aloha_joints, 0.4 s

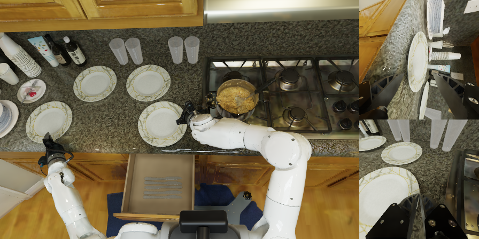R joints 31 -78 -43 -94 149 5 -31, 586 57 94, 65 27 -70, 38 -92 0, 0. L joints 99 -42 -122 -77 -135 -1 27, 492 738 50, 79 50 -35, 30 19 94, 68. Camera 0 6 1144, 46 7 -88, 0 -100 -8
[1.720, -0.738, -2.133, -1.352, -2.351, -0.017, 0.466, 0.81, 0.541, -1.362, -0.746, -1.641, 2.600, 0.096, -0.547, 0.00]

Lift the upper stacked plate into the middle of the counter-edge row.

[1.896, -0.801, -2.288, -1.579, -2.375, -0.029, 0.557, 0.40, 0.541, -1.362, -0.746, -1.641, 2.600, 0.096, -0.547, 0.00]
